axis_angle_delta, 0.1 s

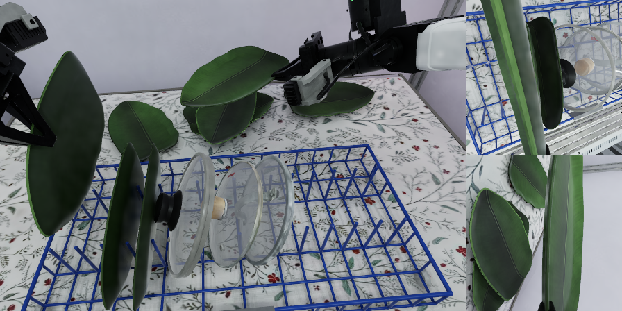R 530 -115 182, 38 83 -41, 26 33 91, 2. L 276 189 280, 19 -38 -91, -17 -92 35, 3. Camera 37 -11 486, 69 -1 -73, -6 -100 -3

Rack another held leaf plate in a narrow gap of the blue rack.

right gripper: 0.0
left position: -2.6 0.0 -1.6; rotation: 0.51 0.82 0.25 3.9; gripper: 0.0
